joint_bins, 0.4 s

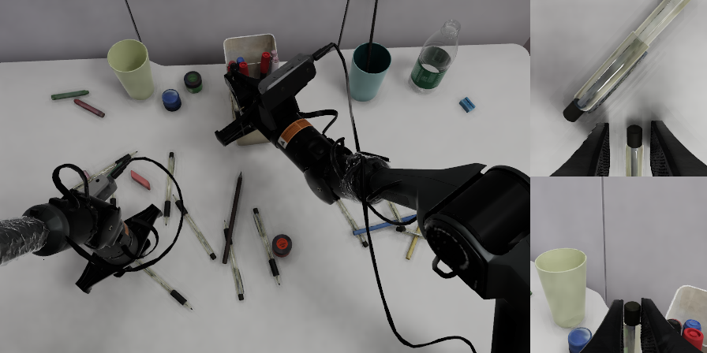R joints 35 120 -62 -2 -48 -4, 458 30 186, 79 61 -11, 61 -79 3, 8. L joints -22 100 -36 4 27 -73, 226 214 14, 1 0 -100, 75 -67 1, 23. Camera 18 0 838, 39 -2 -92, -4 -100 0

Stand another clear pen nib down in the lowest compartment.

128 143 127 128 114 127 0 129 131 126 127 130 129 0
